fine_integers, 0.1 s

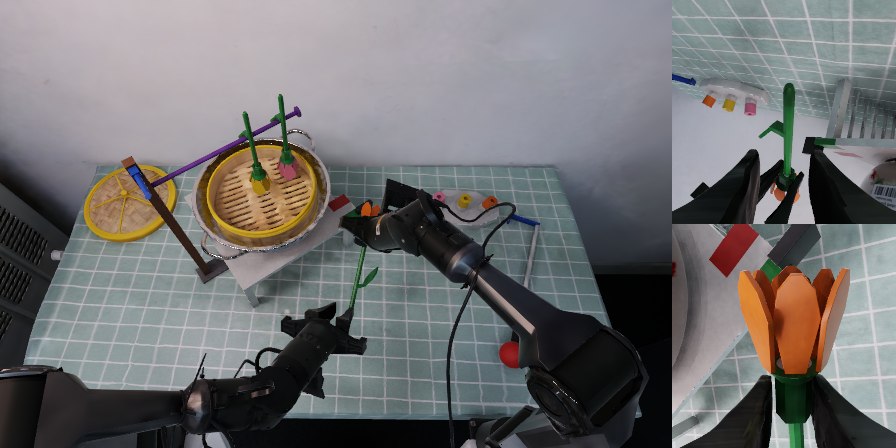R 343 -70 174, 36 24 -90, -15 -94 -31, 19. L 193 -18 171, 69 -41 -59, 32 91 -25, 26. Camera -17 -15 849, 50 1 -87, 1 -100 0
34257,-6979,17366,-27942,2983,-4971,1870,19281,-1788,17133,2363,22364,-4679,2603

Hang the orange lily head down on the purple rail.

34434,-6991,17660,-27879,2994,-5088,0,19293,-1796,17154,2376,22352,-4682,2716
